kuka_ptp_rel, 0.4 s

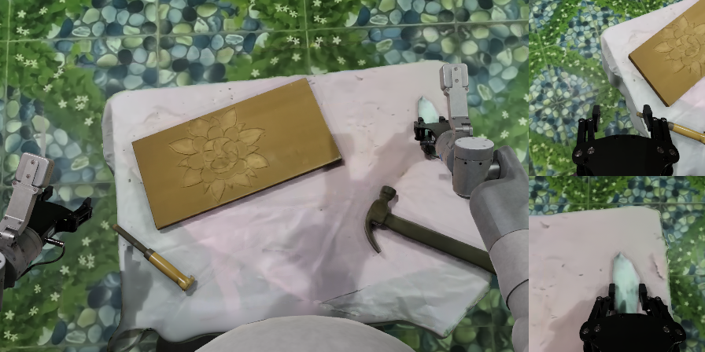R joints 27 25 -42 -42 48 23 -5, 533 -316 20, 56 0 -83, 1 -100 0, 33. L joints 22 60 12 -105 -50 27 -1, 376 332 166, 61 -21 -77, -33 -94 0, 60. Camera 127 17 1298, 24 -1 -97, -4 -100 0

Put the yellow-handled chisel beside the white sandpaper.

R: PTP_REL {A1 -2.13, A2 2.79, A3 1.50, A4 -8.24, A5 1.69, A6 4.09, A7 -3.49}
R: GRIP(54.3)
L: GRIP(59.8)
